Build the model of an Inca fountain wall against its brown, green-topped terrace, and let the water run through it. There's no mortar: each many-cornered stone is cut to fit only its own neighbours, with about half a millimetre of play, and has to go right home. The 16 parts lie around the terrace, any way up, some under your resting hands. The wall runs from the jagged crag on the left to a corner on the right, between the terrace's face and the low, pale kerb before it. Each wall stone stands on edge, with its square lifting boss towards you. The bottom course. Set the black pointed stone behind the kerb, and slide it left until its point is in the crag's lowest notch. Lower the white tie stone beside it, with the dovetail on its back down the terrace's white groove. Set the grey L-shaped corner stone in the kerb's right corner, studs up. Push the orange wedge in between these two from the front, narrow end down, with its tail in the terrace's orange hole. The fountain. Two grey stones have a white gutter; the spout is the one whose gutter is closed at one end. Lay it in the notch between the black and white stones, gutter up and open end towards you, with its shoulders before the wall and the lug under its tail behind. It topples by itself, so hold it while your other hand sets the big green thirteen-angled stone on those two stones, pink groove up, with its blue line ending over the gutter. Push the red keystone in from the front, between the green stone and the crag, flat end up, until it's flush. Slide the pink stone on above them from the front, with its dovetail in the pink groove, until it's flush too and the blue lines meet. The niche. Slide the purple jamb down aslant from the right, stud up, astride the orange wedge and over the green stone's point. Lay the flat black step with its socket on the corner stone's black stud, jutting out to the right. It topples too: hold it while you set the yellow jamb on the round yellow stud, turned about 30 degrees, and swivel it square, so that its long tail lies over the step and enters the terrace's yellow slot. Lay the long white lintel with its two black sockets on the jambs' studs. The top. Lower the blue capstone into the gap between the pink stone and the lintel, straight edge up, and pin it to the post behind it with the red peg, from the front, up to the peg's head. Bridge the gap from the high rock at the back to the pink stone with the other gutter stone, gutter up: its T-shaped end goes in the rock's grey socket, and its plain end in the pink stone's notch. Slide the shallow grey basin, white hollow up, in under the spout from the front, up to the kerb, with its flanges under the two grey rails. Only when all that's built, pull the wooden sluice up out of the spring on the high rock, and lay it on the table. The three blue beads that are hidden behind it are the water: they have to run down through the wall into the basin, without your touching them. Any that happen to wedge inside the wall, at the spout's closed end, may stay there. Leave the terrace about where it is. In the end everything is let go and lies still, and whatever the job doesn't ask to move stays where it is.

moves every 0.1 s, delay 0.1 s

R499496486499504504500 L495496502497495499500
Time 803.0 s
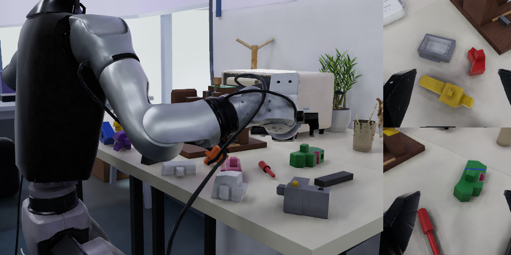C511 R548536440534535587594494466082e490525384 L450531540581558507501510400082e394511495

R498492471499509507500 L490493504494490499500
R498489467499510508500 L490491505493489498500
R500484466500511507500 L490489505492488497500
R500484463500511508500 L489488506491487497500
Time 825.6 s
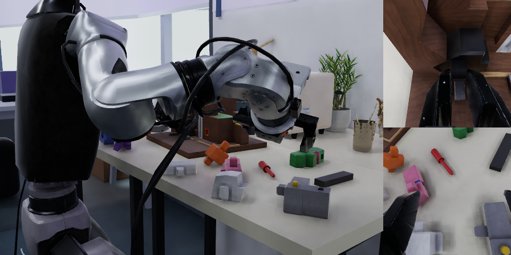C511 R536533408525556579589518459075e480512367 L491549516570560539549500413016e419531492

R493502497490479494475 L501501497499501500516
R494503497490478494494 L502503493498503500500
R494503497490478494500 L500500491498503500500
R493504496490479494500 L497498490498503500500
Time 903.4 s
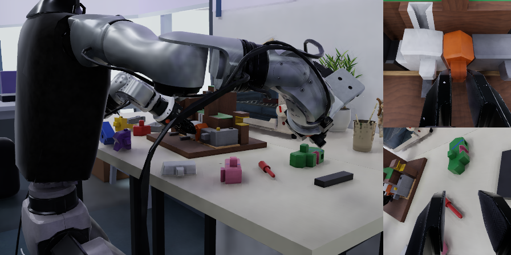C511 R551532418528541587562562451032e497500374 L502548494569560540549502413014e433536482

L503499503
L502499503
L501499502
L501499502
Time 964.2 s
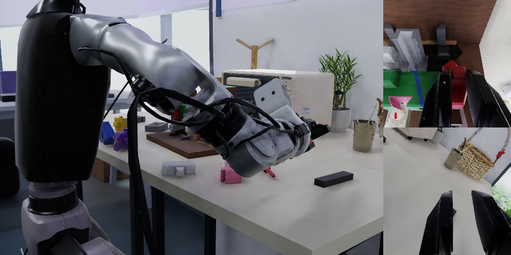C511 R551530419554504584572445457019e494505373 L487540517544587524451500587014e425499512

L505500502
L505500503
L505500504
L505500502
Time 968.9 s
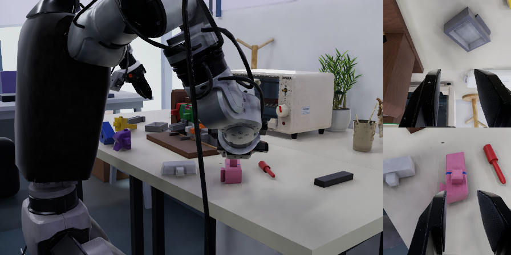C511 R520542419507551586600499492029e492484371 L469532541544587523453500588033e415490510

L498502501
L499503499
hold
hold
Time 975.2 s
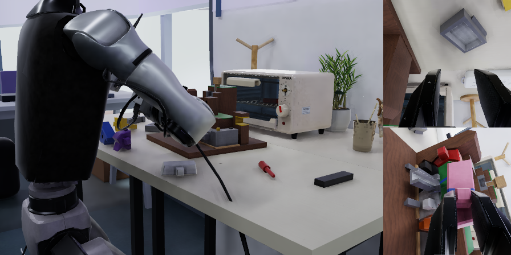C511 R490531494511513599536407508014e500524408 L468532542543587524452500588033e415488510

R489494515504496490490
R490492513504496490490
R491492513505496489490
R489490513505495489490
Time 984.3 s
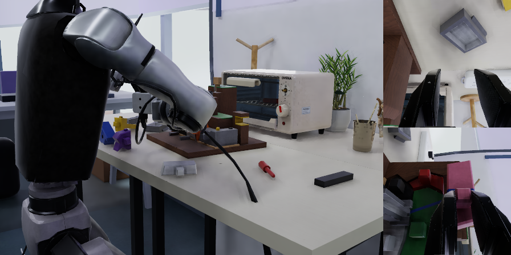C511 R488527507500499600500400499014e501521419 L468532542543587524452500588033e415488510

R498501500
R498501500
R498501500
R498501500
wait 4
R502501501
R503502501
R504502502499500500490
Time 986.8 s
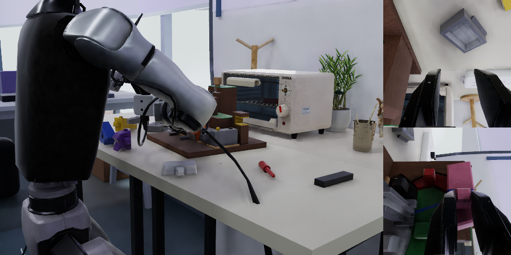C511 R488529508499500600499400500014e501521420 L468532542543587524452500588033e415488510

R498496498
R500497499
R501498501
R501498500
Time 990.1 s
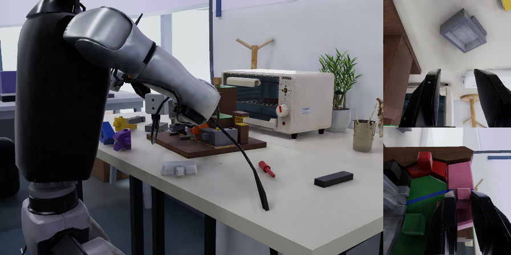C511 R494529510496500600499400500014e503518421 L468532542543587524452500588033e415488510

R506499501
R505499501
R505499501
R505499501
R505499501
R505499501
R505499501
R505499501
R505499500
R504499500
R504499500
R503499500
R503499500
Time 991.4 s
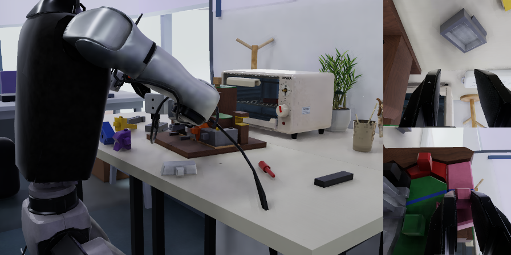C511 R494529510497500600500400500014e503518421 L468532542543587524452500588033e415488510

R502499500
R501500500500500500490
hold
R500500500
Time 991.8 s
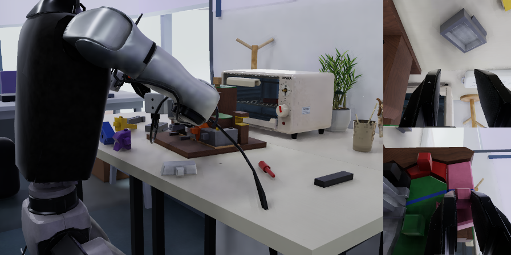C511 R494529510497501600500400501014e503518421 L468532542543587524452500588033e415488510

hold
R501499500
R503499500
R505500500500501499490
R506500500
R506500500
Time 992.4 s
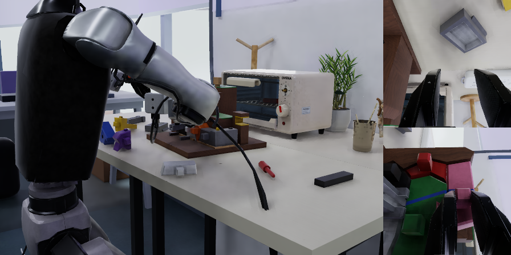C511 R494529510496501600500400501014e503518421 L468532542543587524452500588033e415488510

R505499500
R505499499
R505499499
R505499499
R505499500
R505500500
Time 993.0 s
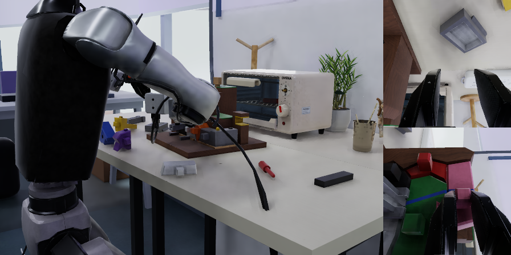C511 R494529510496501600500400501014e503518421 L468532542543587524452500588033e415488510

R505500500
R504499500
R503499500
R500500500 L496498485498500503500
R498501500500499501490 L493496470496499507500
R498502500 L494496467494500507500
R498502500499499501515 L496499463492500508511
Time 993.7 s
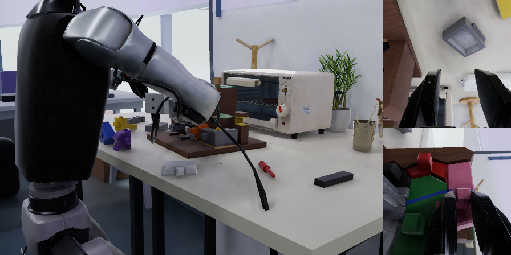C511 R494529510496501600500400501014e503518421 L466531537539589523450499587033e414487510

R497501500499499501515 L493501461492499510511
R496502500499498501512 L493504460491499511507
R495505500 L491507458490499511500
R495506500 L491508457490498511500
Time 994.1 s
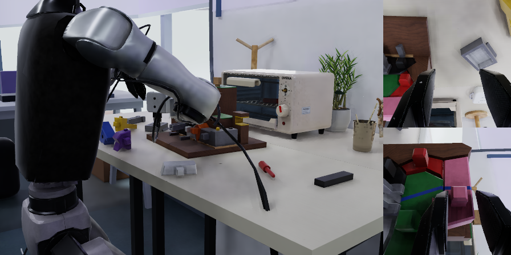C511 R495528511497500600500400500027e503517422 L465531526529594518449499586044e414485509

R495505499 L491508456490498511500
R494505496 L491508455490497511500
R495505494 L490508454490497512500
R495505492 L490508456490497512500
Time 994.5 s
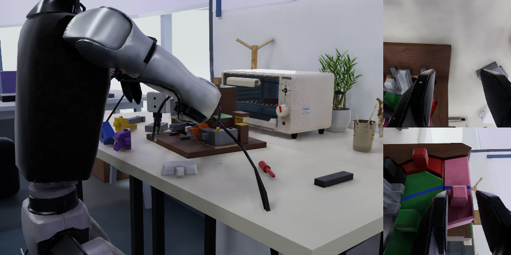C511 R495528510497500600500400500027e504517420 L462532511515598511447499585044e415484510

R495506482 L491508456489497513500
R495506471 L490509455489497513500
R493505470 L491508461490497512500
R490498479499500506500 L490511461491498512500
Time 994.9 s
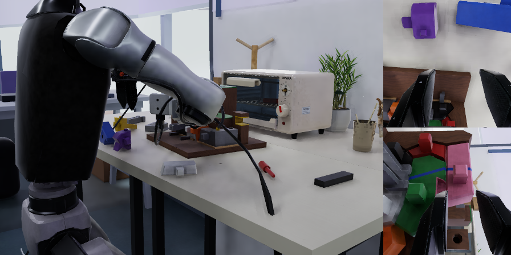C511 R499528503500501600499400501027e505517415 L460534499503600502445500584044e418486510

R488493487498502512500 L491513460492498511500
R490493492498502513500 L491512466494498509500e513501502
R498492491498504515500 L494506481496498505500e508495500
R503492488497505518500 L494504492497499504500
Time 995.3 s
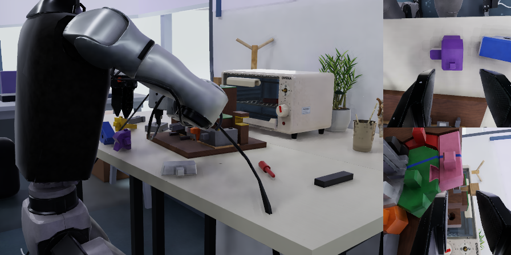C511 R500526499507502600509400501027e505517409 L458537488494600496443500582044e422488511

R510489484497507521500 L494505495497500504500
R512488482498507521500 L497502496
R516488479500507521500 L498501496
R518489477500507520500 L498501496
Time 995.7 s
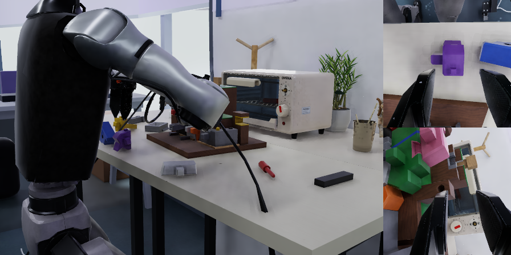C511 R508522493520508598530405501027e505517404 L457538487492600495443500582044e422486511

R510492483501503515500 L498501497e502492499
R509492483501502513500 Le501491499
R511494479502502514500 L498501499
R513493478502503514500 L497503499
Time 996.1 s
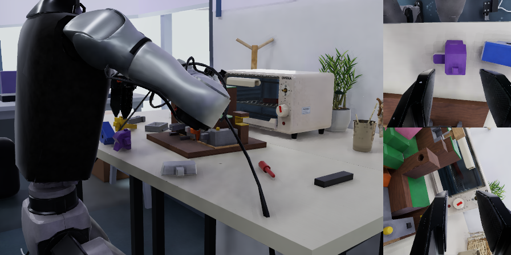C511 R517519485530512595546411496027e505515397 L457538487491599494443500582044e423484511

R513493477503502514500
R514493476503502513500
R516493472503502513500
R506494484503500509500e492499484
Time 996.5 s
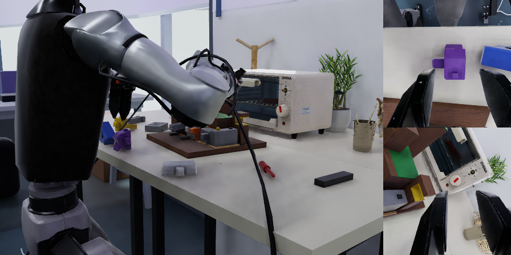C511 R527517473537516592559420490027e503512388 L456538486490599493443500582044e423484511

R507494483504500508500e491500484
R510496479504501509500 Le500493499
R517496470504502510500 Le500492499
R509495481504500507500 L498501501
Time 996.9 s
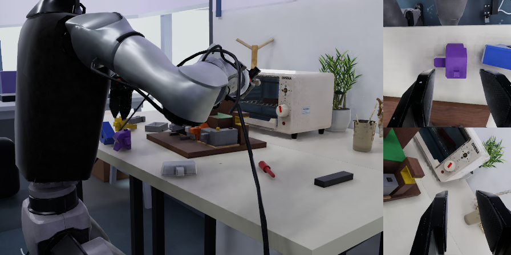C511 R532516466541517590565425485027e500511382 L457538486491599493443501582044e423484511

R508494481505500506500 L497503500
R509495477505501507500
R515497468504503508500 L502499500
R508495480505500506500 L502499500
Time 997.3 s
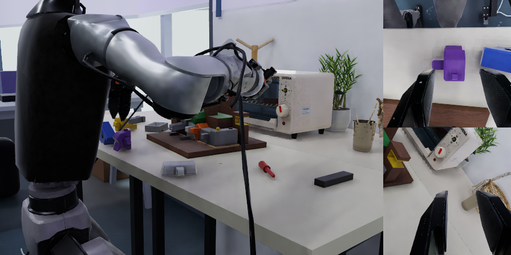C511 R539515456544518588569431479027e497507376 L456539486490599493443500582044e423483511

R508494479505500505500
R509496475505501505500
R513497466505503506500
R507494478505501504500
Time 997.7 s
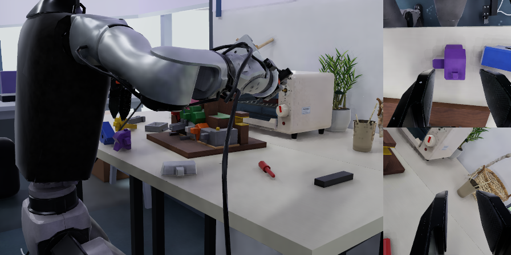C511 R545514445548518586573438471027e493504372 L456538486490599493443500582044e423482511

R506493477506501503500
R505495473506501503500 Le500494499
R507497467505503503500 Le500493499
R505494476505501501500 L498501500
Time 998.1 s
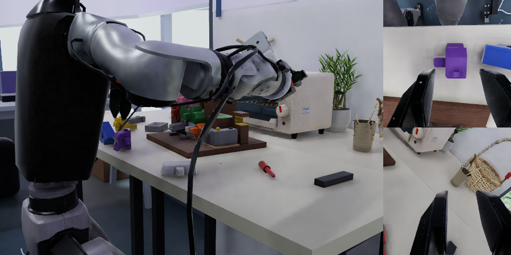C511 R548514436552516584574442466027e489503369 L457538486491599494443500583044e424482511

R500496480505501500500e488507494 L496502500
R496499482505501499500
R494502483504501499500 L501499500
R494501487503500498500 L501499500
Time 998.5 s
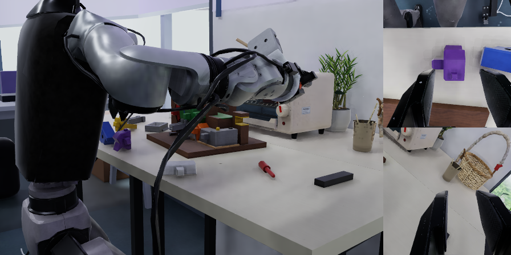C511 R550512428555512582573444459027e485505367 L456539486490599493443500582044e423481511

R494502490502500498500
R494503491
R494503492501499499500
R494503492502499500500
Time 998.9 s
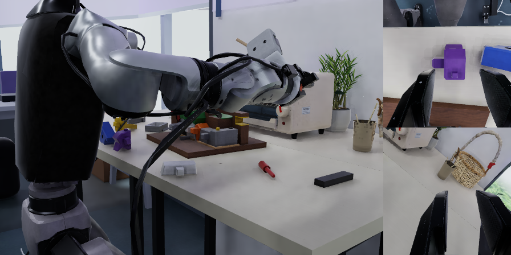C511 R549512424558509581570443457027e483506366 L456538486490599493443500582044e424481510

R493504493502500500500
R494504495
R494503498
R494502500
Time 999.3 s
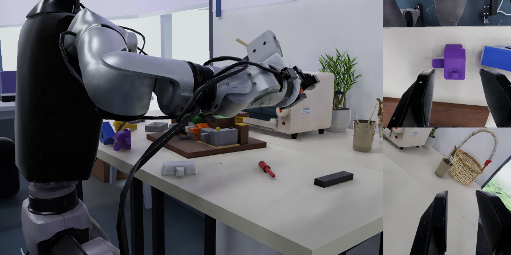C511 R549513421559508580569444455027e481506365 L456538486491599493443500582044e424481510

R494503500
R494504500
R494504501
R494504501
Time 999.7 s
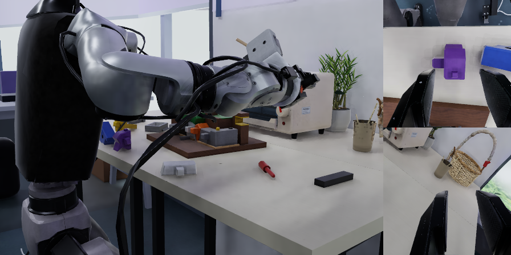C511 R549512421559508580569444454027e481506365 L456538486491599493443500582044e424481510

R495504501
R496503502
R498502501
R499502501
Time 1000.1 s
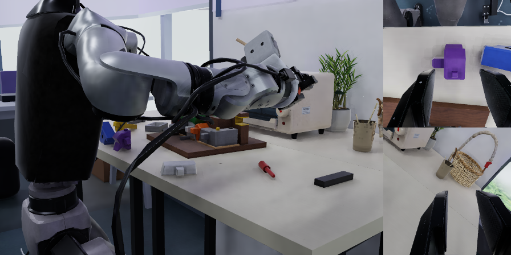C511 R548513421558507581570444455027e480506365 L456538486491599493443500582044e424481510

hold
hold
hold
hold
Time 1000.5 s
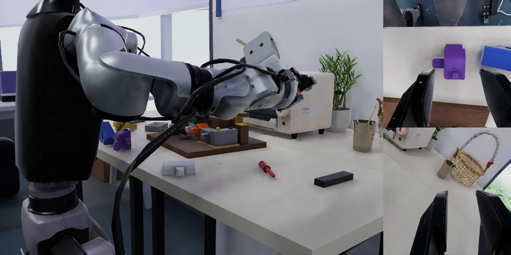C511 R548513421558508581570444456027e480506365 L456538486491599493443500582044e424481511

L499510498
L498517497
L498519497500501500500
L499516498
L499514499
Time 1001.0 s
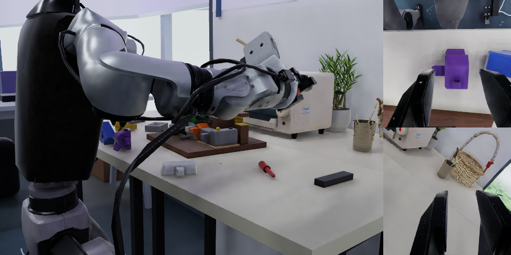C511 R548513421558508581570444455027e480506365 L456543486491599493443500582044e424483511

L499513499
L499511499
L499507499
L499507499
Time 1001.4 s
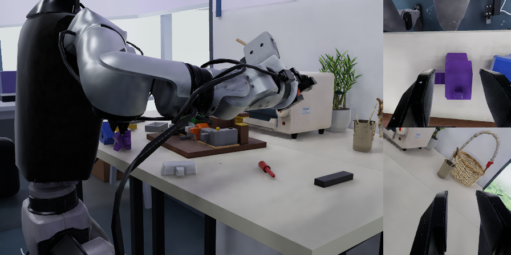C511 R548513421558508581570444455027e480506365 L455547486491599493443500582044e425485511

L499508499
L499509498
L499507499
L499505500
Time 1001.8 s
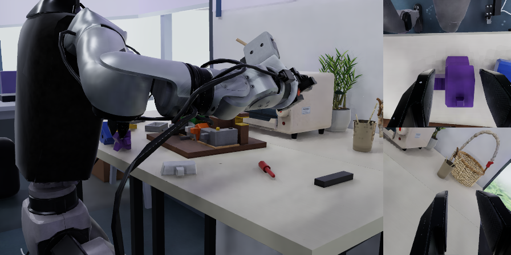C511 R548513421558508581570444455027e480506365 L455550485491599493444501583044e426485512

L499503500
L499502500
hold
hold
